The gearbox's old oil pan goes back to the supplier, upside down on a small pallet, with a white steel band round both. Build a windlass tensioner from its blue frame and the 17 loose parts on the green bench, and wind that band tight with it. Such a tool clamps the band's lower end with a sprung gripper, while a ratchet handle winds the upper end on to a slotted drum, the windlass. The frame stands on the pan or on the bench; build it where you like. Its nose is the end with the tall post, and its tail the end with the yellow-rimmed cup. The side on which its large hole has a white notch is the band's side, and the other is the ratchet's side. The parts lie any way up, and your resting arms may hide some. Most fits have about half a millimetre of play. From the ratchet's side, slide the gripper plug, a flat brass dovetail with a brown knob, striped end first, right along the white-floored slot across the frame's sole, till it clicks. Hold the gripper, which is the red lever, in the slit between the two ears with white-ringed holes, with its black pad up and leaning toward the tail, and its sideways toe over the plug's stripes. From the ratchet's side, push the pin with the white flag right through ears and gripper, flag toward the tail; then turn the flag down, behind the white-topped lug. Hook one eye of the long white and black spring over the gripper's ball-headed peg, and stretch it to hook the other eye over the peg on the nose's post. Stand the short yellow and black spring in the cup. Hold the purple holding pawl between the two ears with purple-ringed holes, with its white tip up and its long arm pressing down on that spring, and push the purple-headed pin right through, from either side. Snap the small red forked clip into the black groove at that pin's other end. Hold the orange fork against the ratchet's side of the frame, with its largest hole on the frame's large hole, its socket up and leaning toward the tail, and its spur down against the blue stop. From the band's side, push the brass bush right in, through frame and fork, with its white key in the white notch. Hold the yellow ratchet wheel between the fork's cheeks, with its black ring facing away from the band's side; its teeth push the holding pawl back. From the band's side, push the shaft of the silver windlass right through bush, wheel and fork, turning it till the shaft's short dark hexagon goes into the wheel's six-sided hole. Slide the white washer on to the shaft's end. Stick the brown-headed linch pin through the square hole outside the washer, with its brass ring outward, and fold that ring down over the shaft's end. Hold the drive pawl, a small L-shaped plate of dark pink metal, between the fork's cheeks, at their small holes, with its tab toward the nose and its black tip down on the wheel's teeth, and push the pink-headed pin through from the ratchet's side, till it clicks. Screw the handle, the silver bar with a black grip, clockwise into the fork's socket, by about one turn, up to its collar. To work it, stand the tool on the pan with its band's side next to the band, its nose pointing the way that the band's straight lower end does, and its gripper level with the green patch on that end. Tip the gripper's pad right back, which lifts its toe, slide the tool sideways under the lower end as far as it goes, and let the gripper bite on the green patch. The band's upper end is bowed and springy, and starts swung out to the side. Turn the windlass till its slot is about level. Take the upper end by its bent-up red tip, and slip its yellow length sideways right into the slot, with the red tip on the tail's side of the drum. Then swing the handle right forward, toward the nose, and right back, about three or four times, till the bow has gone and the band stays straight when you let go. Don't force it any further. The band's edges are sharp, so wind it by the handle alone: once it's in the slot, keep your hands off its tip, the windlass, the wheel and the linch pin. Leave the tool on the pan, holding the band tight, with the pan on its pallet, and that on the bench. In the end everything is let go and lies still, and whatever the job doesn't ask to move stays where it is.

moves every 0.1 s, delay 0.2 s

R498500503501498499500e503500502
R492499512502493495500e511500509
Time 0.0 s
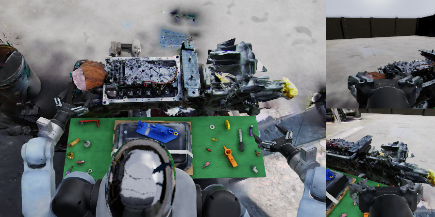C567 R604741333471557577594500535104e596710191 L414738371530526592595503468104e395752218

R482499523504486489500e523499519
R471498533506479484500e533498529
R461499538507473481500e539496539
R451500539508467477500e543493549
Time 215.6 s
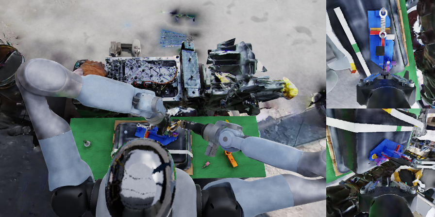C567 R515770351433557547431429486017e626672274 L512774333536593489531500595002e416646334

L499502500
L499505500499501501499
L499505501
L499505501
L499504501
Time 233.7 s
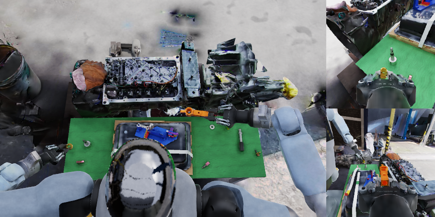C567 R539731344411541520516487598022e627700242 L390796325541571557565521427021e358660244

R482489510510488490490 L504499510503505503490
R483493508510488489490 L503499510503505504490
R483495507511488488490 L501499510503505505490
R484497506512488488490 L501498507512518514490
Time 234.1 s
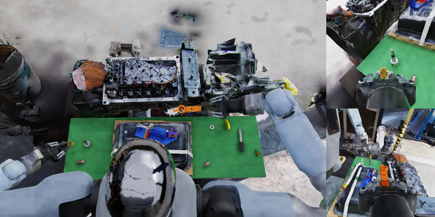C567 R531727347415552510494471596022e629686256 L391796329541572557558527423021e357662244

R484499504511488488490 L502499503519531524490
R483502502511488488490 L501500500521535527490
R483503501511489488490 L500499501521535528490
R484505499511489487490 L499499502521535528490e500497505
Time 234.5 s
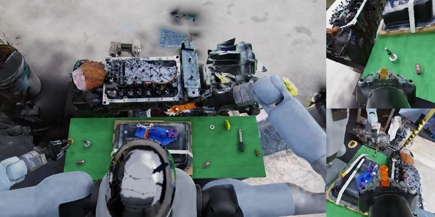C567 R525727349424565506472459587022e627675266 L391795330541571557513557419021e357662244

R485507498511489487490 L499498502521535527490e500496507
R485509497511489487490 L500500500520535528490
R485510496511489487490 L499500501521534528490
R485512495510489486490 L501498502521535527490
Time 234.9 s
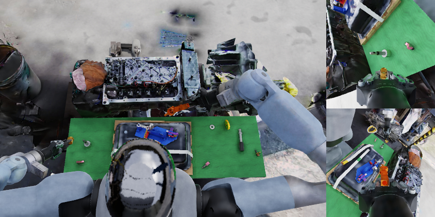C567 R520731349436577507452453574022e624666274 L391796330541572556448569450021e357662245

R486514495510490486490 L501499501521535527490
R487515493510490486490 L501499501521535527490
R487517492510490485490 L501499500521536528490e500493513
R487518492510491485490 L502500511516526520490e498499515
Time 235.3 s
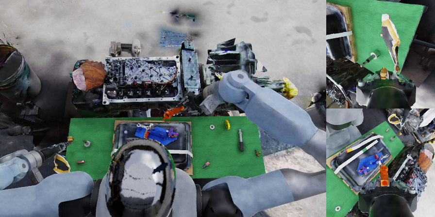C567 R515736348452587512433455559022e619657282 L391796330541571557411545507021e357661247

R487519491510491485490 L506503519510516512490
R488521490510491485490 L506504525509513511490
R488522489509491485490 L504505525509513511490
R490522488508492485490 L504506522509513510490
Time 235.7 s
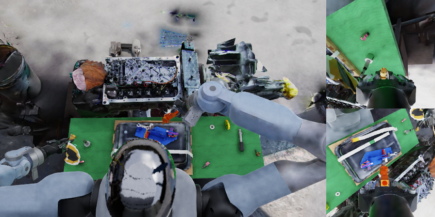C567 R511744346470593521418463544022e610647291 L392797336541572557411519541021e355663251

R491520489507493487490 L503507519508511509490
R493516491505494490490 L502506515506508507490
R495513492503497495490 L501507508503504503490
R497510494501498498490 L499508504
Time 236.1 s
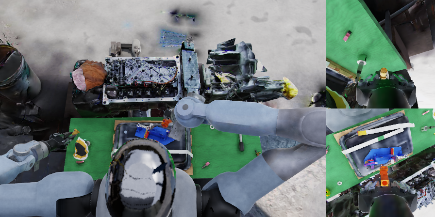C567 R508752343485595529409475533022e599639300 L393800343541571557417503556021e354668254

R498509494 L499509501
R499507496500499499490 L499508500
R499506496 L500507500
R499506496 L500506500
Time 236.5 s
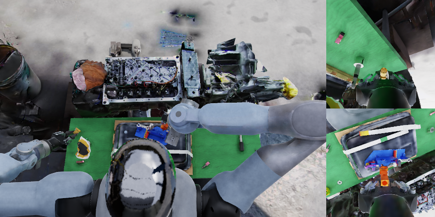C567 R507755341486594530408477531022e594638304 L393803344541571557418502557021e353671256

R499506496501500499490 L500505500
R499505496 L499505500
R499505496 L499505500
R499503498 L499504499
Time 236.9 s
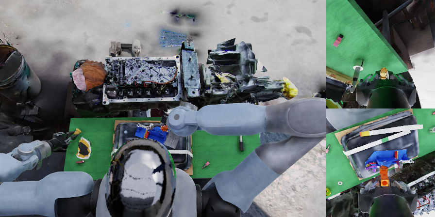C567 R507757340488594531408478531022e593638305 L393805344541571557418502557021e352673257

R499502499
hold
hold
hold
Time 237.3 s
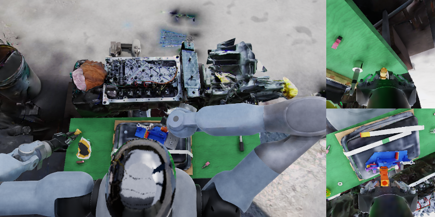C567 R507758340488594531407478531022e592638306 L393806344541571557418502557021e352674258

hold
L501502500
L501505500499501498490
L501505500
L498505501
L500503500
L500503500
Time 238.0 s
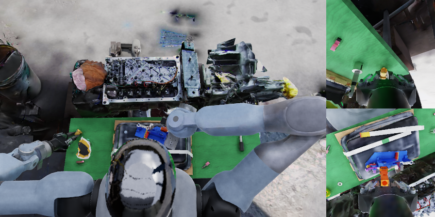C567 R507758340488594531407478531022e592638306 L393808344542571557418503557021e352675259

L499503500
L500503500
L500500500
hold
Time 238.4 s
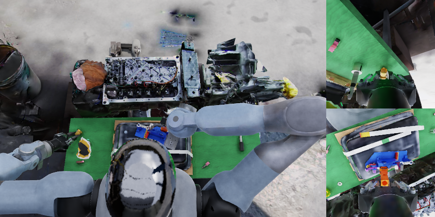C567 R507758340487594531407478531022e592638306 L394809344543570557418503557021e351676259

hold
L500499500
L500498499
hold
L500499500501500500514
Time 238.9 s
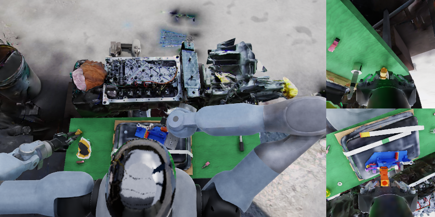C567 R507758340487594531407478531022e592638306 L393809344542571557418503557021e351676259

L501499500501500499511
L501499500500500499509
hold
hold
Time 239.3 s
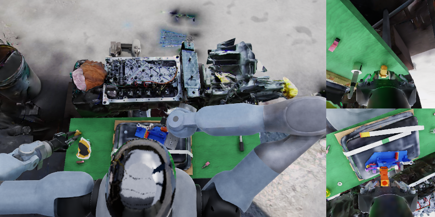C567 R507758340487594531407478531022e592638306 L394808344543570557418504557030e352676259

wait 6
L497495496
L493489491
L491477487501500502500
L492470485501500503500
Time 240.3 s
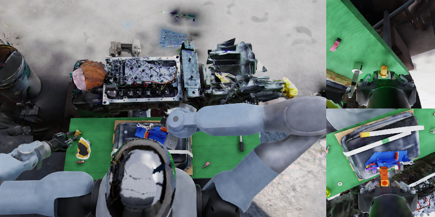C567 R507758340487594531407478531022e592638306 L392806343543570557418503557030e353672257

L498459490501500506500
L504451497502499509500
L509446503502499511512e524450479
L512446502501500512512e529450482
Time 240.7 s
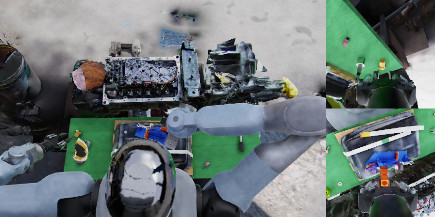C567 R507758340487594531407478531022e592638306 L388791339535573558417495556030e358658249

L512449501497500513509
L511450501494499514500
L511460504492499513500
L511471506490499512500
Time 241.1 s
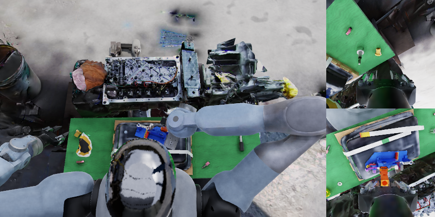C567 R507758340487594531407478531022e592638306 L390771339518582554418482554042e368642243

L510488507487499511500e499493522
L508499508486499510500e492498538
L508513508484500508500
L505519510484500507500
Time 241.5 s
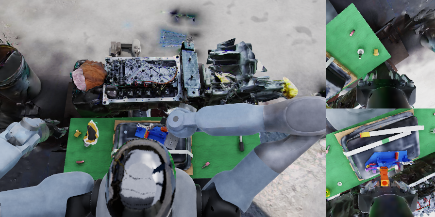C567 R507758340487594531407478531022e592638306 L392765341503592538418480554042e370638248

L506527511484499505500e489515569
L506531511483499505500e504505580
L502537508483499505500
L503538509484499504500
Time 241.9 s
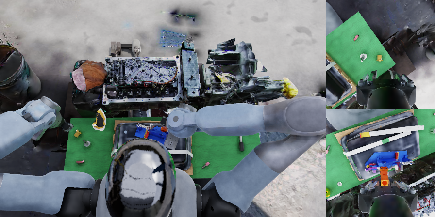C567 R507758340487594531407478531022e592638306 L394775344495599514419488557042e367642271

L501529506488499503500e530495565
L500526506490500503500e534496559
L500527505490500503500
L500526505491500502500
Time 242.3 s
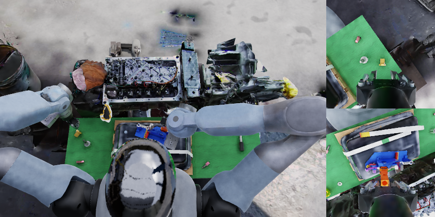C567 R507758340487594531407478531022e592638306 L396787346492600496418495557042e374643298

L500521504492499501500e532504541
L500514503495499501500e534496532
L495511502
L496512498
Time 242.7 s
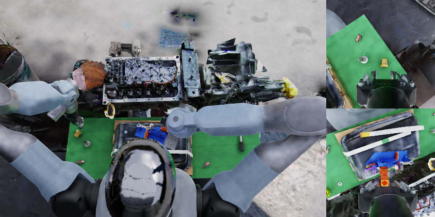C567 R507758340487594531407478531022e592638306 L397794349491599486418500557042e384645313

L498511498e522498516
L499509499e529494519
L495507498
L495509497
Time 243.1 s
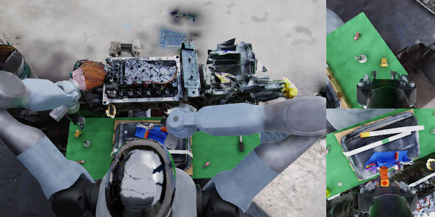C567 R507758340487594531407478531022e592638306 L397798349491599486418500557042e391644320

L498509498e520501514
L499506499e526498515
L496502498
L496502498
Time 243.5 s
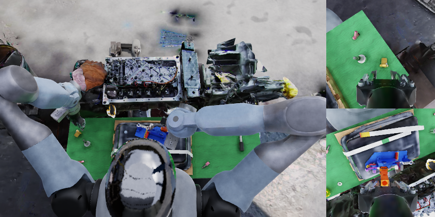C567 R507758340487594531407478531022e592638306 L397801348490598485418500557042e397644324

L498501499
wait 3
L497506497499502501500
L496510496499503500500
L497511495
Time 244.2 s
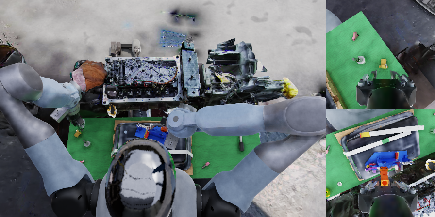C567 R507758340487594531407478531022e592638306 L396802348489598485418500557042e400644326

L498507496499501500500e511503508
L498506497e514502509
L497506498
L497507497
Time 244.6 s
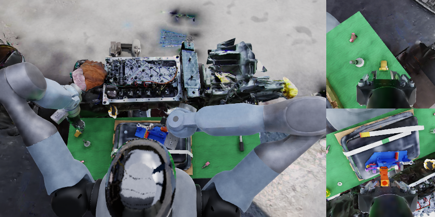C567 R507758340487594531407478531022e592638306 L395805347489598484419501559042e402646328

L498508498
L498508498
L499505499
Le504501502
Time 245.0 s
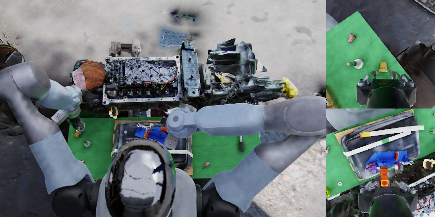C567 R507758340487594531407478531022e592638306 L394808346489598484419501559042e403647330

L501501501500501500460e504500502
L500500499500501500460
L499500499500500500469
L500500499500500500471
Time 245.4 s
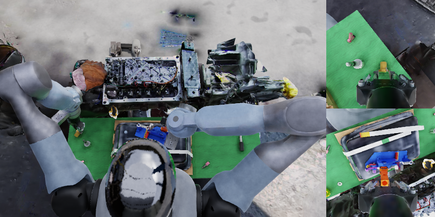C567 R507758340487594531407478531022e592638306 L394808346489598484420501560030e404648331

L500500499500500500471
L500500499500500500471
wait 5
L500492500
L500483500
L503476500501496500490
L506473499501492499490
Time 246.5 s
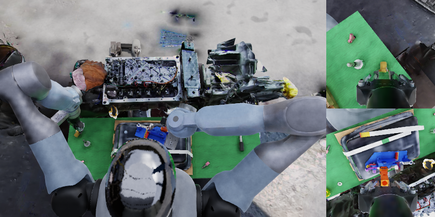C567 R507758340487594531407478531022e592638306 L395805346489598484420501559030e404645329

L510477498502487499490
L513482497503482498490e505482488
L515484494503481498490e506484489
L513484495502482498490
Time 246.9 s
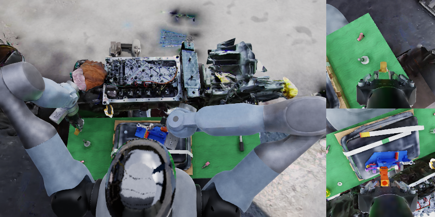C567 R507758340487594531407478531022e592638306 L399796345495599485410502543030e404638323

L516485495502482498490
L515486495502481498490
L516486494501482497490
L516486494501482497490e511486491
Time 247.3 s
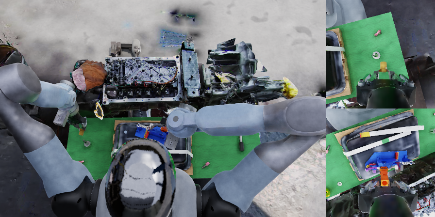C567 R507758340487594531407478531022e592638306 L405791343502599488401504516030e405632318

L516486494500482497490e513486492
L516487494500482498490
L516487494500481498490
L517488494500481497490
